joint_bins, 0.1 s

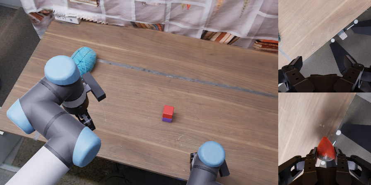R joints -190 -102 148 -136 -90 56, 306 -167 58, 0 0 -100, -91 -41 0, 33. L joints -203 -116 116 -90 -89 17, 334 251 305, 0 1 -100, -65 -76 -1, 85. Camera 25 -17 1132, 47 12 -87, 24 -97 0

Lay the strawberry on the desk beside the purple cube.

128 125 126 133 128 128 0 128 128 128 128 128 128 255
